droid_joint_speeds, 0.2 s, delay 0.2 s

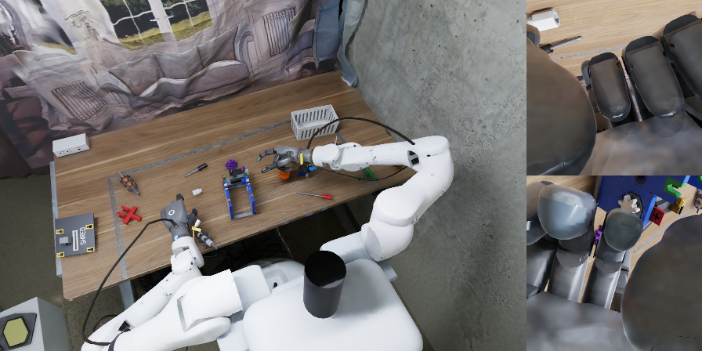R joints 25 -70 -120 -107 56 6 -2, 520 -95 133, -18 86 -47, -83 12 54, 95, tips -64 -112 231, -66 -225 230, -8 -128 156, 13 -124 144, 20 -139 139. L joints 61 67 43 -135 12 53 31, 483 224 91, 43 -21 -88, 82 50 28, 46, tips -58 145 227, -57 201 227, -16 144 139, 0 148 130, 17 150 127. Camera -195 170 1238, 52 -19 -83, -34 -94 0

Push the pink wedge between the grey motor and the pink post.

[0.00, 0.00, 0.00, 0.00, 0.00, 0.00, 0.00, 0.00, 0.000, 0.000, 0.000, 0.000, 0.000, 0.000, 0.000, 0.000, 0.000, 0.000, 0.000, 0.000, 0.000, 0.000, 0.000, 0.30, -0.36, -0.36, 0.03, -0.30, 0.19, 0.23, 0.51, 0.000, 0.000, 0.000, 0.000, 0.000, 0.000, 0.000, 0.000, 0.000, 0.000, 0.000, 0.000, 0.000, 0.000, 0.000]
